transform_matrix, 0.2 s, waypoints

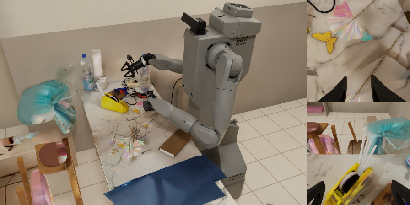R 450 -410 274, 93 -1 -38, -1 -100 1, 89. L 343 -147 109, -15 -66 -74, -97 23 0, 33. Camera 896 1432 1300, -29 -77 -56, -94 35 0
right matrix: 0.378 -0.008 0.926 0.450 0.008 -1.000 -0.012 -0.410 0.926 0.012 -0.378 0.274; gripper: 0.089
left matrix: -0.172 -0.973 -0.152 0.343 -0.717 0.229 -0.658 -0.147 0.675 -0.004 -0.738 0.109; gripper: 0.033

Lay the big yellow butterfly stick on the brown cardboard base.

right matrix: 0.376 -0.009 0.926 0.450 0.004 -1.000 -0.012 -0.410 0.926 0.009 -0.376 0.274
left matrix: -0.374 -0.900 -0.224 0.310 -0.746 0.436 -0.504 -0.260 0.551 -0.022 -0.834 0.081; gripper: 0.032
